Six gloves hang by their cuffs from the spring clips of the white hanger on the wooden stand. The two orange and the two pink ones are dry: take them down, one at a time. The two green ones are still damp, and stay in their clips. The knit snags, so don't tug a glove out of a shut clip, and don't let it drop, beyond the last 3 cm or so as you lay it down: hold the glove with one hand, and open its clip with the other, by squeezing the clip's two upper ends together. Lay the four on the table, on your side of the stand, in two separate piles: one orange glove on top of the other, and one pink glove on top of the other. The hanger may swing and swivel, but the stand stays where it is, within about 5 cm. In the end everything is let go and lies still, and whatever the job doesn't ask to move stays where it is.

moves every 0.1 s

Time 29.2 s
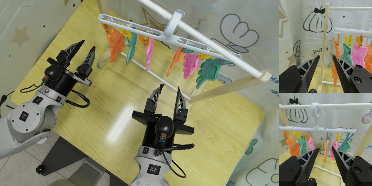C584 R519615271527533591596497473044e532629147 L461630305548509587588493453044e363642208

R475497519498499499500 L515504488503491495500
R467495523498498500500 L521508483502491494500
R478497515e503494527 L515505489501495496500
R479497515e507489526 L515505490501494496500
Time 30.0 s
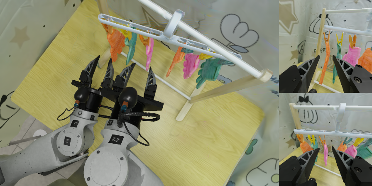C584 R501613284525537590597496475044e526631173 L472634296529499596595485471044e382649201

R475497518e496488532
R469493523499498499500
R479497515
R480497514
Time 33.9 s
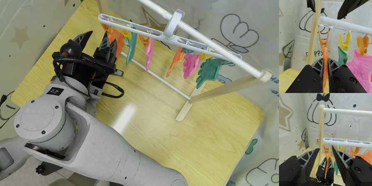C584 R473610305522541588597494478044e513618202 L480633313540498591590483460005e386650214

hold
hold
hold
L501502504
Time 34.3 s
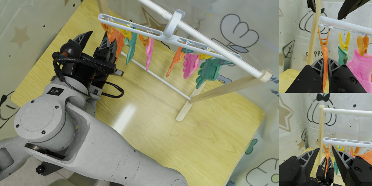C584 R473610305522541588597494478044e513618202 L480633313540498591590482460005e386650214

L502501506
L502500507
L502499507
L502500507
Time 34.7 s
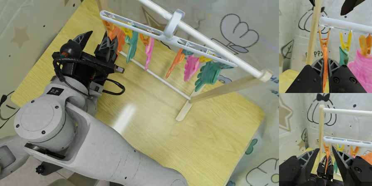C584 R473610305522541588597494478044e513618202 L481633316540498591590483460005e388650215

L502500507
L502500505
L501500502
hold
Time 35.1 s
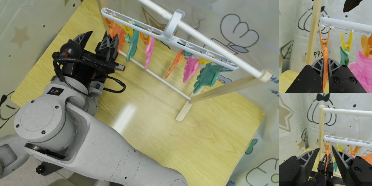C584 R473610305522541588597494478044e513618202 L482633317540497591590483460005e388650216

hold
hold
R504505508
R508510516500499500500
R511514520
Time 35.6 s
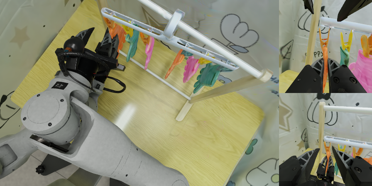C584 R474612309521541589598494479044e514618203 L482633317540498591590483460005e388650216

R512514519
R508509511
R506506510
R504505513
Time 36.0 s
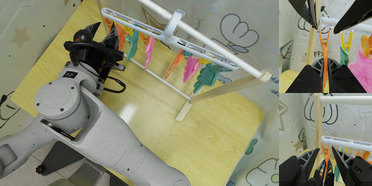C584 R477616314522541589598494479044e514617203 L482633317540498591590483460005e389650216

R504506513
R503505510
R502504508
R501502504
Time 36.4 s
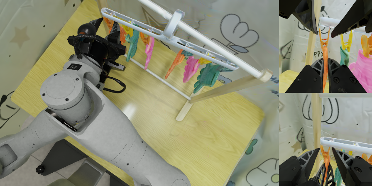C584 R478618318522541588598494479044e514615204 L482633317540498591590483460005e389650216

R501502504
R501502505
R500501503
R502500500500500500460 L501500500
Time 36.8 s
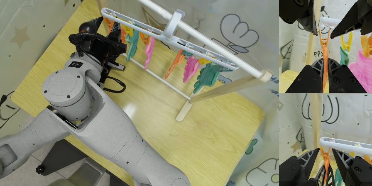C584 R478618319522541588598494479037e514615204 L482633317540498591590483460005e389650216

R504500498500500500460 L502500499
R506500498500500501470e502505495 L502500499
R502500499500499501485e500505496 L502499499
R502500499500500501485
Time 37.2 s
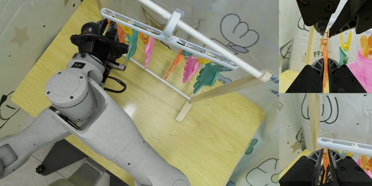C584 R479618319521541589598494479015e514616203 L482633317540498592590482460005e389650216

R501500499501500500485
hold
hold
hold
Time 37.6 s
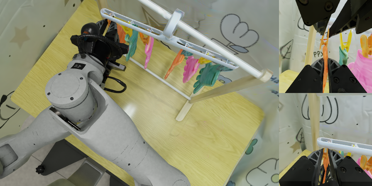C584 R480618319521541589598494479015e514616203 L482633317540498592590483460005e389650216

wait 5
L501512496
L502525493
R498500501 L495525480
R496500502 L488514470
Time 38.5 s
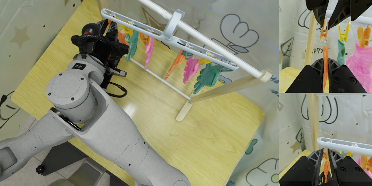C584 R480618319522540589598494479015e514617203 L482639312540497592590482460005e387650212

R494500503 L484507466
R494500502499500500529 L488510465
R495501501499499500529 L491512464499501501496
R498500500500499500523 L494511469
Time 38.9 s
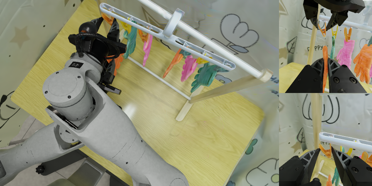C584 R478618319521541589598494479040e513617204 L478641298541497591590482459005e380649204

R498495491500500500505 L502513471498506502496
R495491481 L511515469498510503496
R493490480 L512514472498510503496
R495491480 L515514474498509503496
